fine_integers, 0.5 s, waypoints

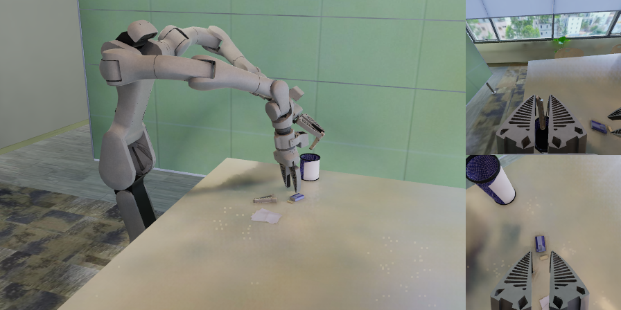R 577 78 62, 13 20 -97, 81 -59 -2, 46. L 622 329 209, 84 -9 -54, -13 -99 -4, 34. Camera 967 -1668 838, -32 88 -34, 94 34 0
57673,7758,6178,-26800,-13523,-3079,4605,62230,32888,20860,27242,-2043,14919,3422

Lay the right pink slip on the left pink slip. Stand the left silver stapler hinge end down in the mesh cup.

58457,9827,6255,-25967,-14960,-3452,4595,62211,32874,20833,27247,-2042,14902,3011
